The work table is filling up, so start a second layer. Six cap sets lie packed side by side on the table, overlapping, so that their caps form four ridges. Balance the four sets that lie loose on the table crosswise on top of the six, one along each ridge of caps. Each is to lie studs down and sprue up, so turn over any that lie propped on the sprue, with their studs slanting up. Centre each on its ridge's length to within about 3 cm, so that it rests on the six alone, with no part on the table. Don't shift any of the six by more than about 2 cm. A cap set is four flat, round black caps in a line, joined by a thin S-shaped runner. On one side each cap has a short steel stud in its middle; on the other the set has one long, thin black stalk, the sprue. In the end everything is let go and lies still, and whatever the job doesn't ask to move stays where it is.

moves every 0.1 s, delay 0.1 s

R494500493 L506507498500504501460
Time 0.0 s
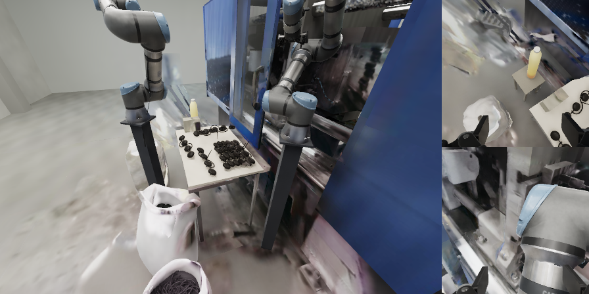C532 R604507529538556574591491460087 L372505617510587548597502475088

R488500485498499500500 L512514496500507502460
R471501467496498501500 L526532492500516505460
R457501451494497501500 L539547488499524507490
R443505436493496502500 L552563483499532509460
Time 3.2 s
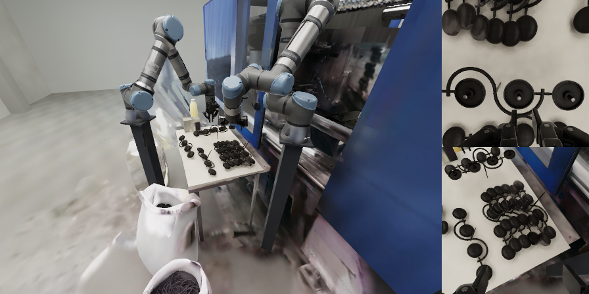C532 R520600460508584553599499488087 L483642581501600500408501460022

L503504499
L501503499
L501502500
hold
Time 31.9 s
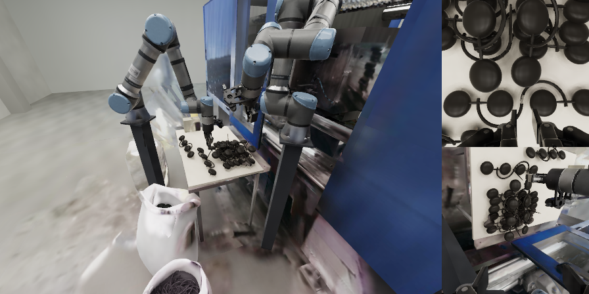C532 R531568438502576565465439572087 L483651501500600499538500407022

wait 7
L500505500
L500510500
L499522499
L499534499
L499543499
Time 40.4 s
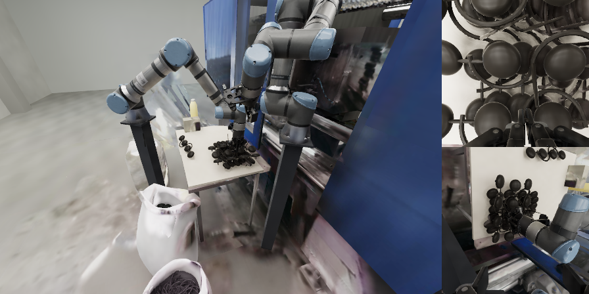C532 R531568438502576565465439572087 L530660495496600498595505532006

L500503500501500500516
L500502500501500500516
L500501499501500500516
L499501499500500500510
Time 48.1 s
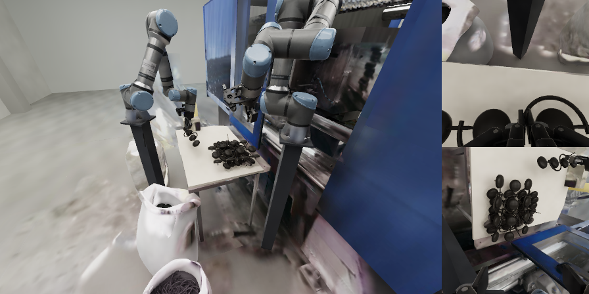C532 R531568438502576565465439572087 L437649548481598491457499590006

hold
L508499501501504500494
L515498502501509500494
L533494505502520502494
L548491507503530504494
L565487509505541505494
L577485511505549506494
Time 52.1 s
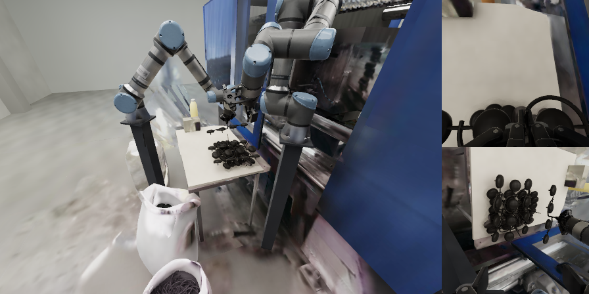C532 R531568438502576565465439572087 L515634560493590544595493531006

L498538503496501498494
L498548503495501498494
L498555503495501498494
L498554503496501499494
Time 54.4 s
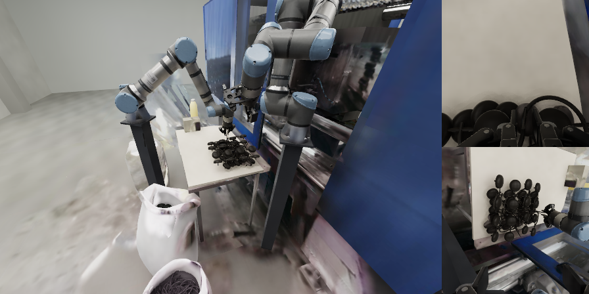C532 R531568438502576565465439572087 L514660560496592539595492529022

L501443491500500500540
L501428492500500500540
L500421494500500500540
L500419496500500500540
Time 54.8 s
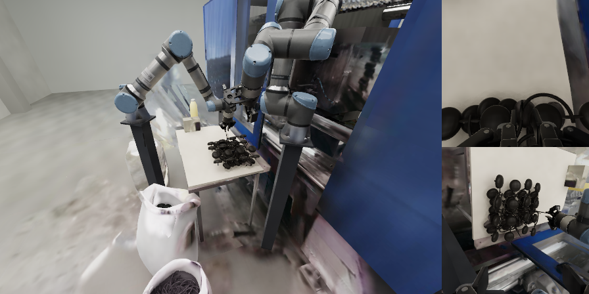C532 R531568438502576565465439572087 L515648559496592539595492529027

L499434498500500500540
L499450499500500500540
L499468500500500500527
L499481500500500500526
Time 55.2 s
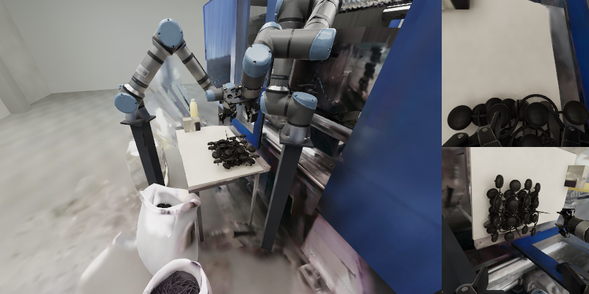C532 R531568438502576565465439572087 L515632558496592539595492529065

L499489500500500500519
L499494500500500500506
L500497500
hold
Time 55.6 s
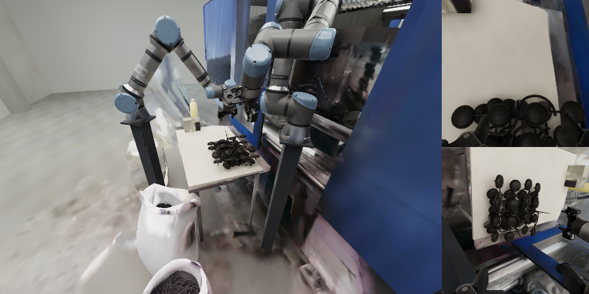C532 R531568438502576565465439572087 L515628558495592539595492529087

hold
hold
hold
hold
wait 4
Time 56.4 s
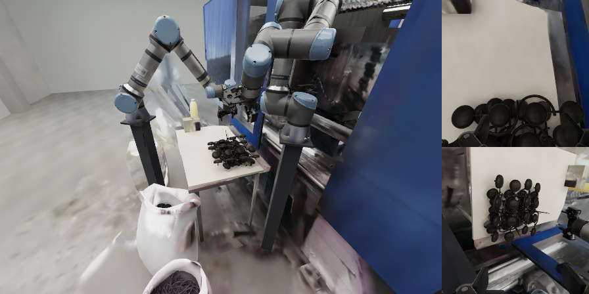C532 R531568438502576565465439572087 L515628558496592539595492529087

hold
hold
hold
hold
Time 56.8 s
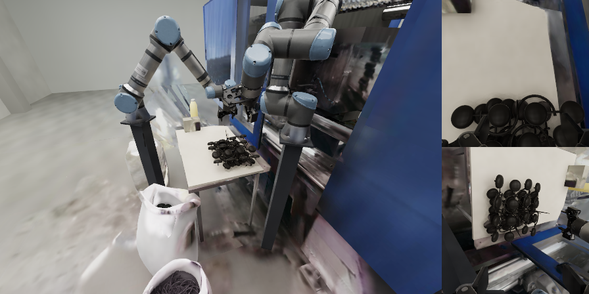C532 R531568438502576565465439572087 L515628558496592539595492529087

hold
hold
hold
hold
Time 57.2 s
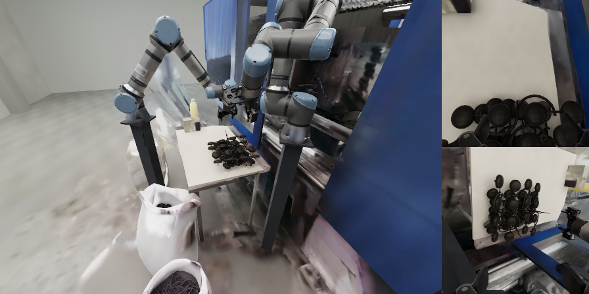C532 R531568438502576565465439572087 L515628558496592539595492529087

hold
hold
hold
hold
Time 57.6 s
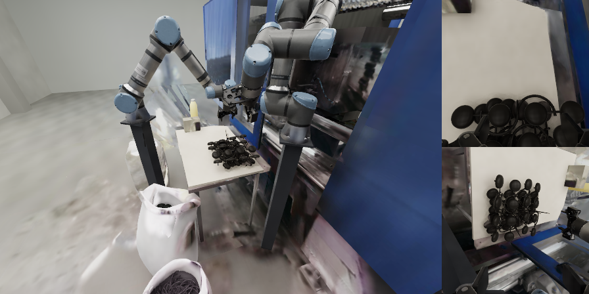C532 R531568438502576565465439572087 L515628558495592539595492529087

hold
hold
hold
hold
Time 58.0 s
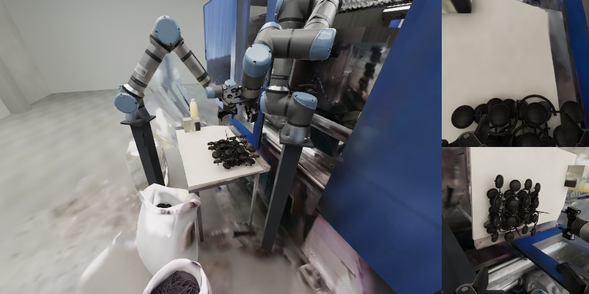C532 R531568438502576565465439572087 L515628558495592539595493529087

done
